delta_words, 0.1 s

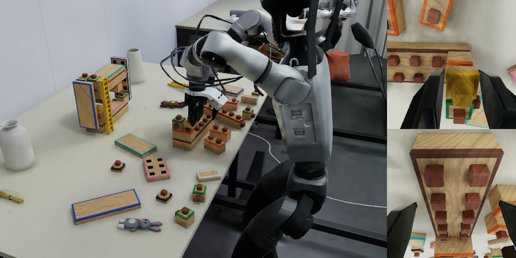R 27 588 1135, -14 94 -32, 90 -1 -43, 74. L 7 538 997, -4 100 3, -43 1 -90, 30. Camera 638, 0 49 87, 100 0 0

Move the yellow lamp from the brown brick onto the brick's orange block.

R left 1 up 1 tipaway 0 open 1 L down 1 away 2 tipaway 0 close 30
